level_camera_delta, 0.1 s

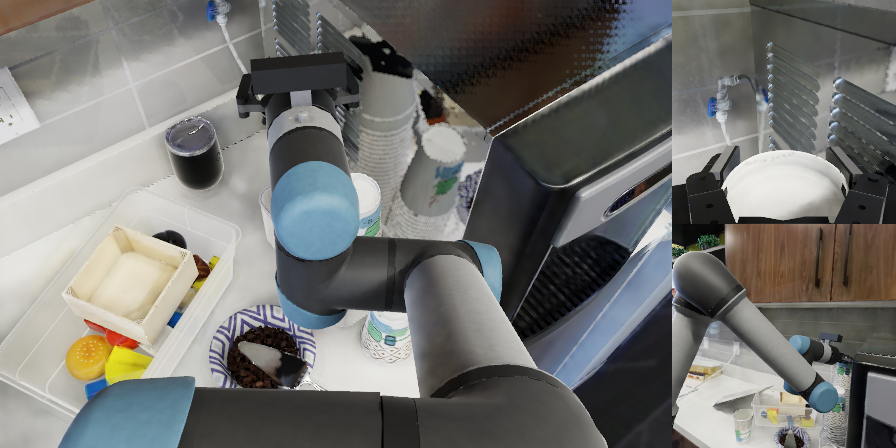R -51 530 588, -12 26 96, 99 0 13, 52. Camera 895, 0 83 56, 100 0 0

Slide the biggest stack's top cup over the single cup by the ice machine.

R500472499501500500499
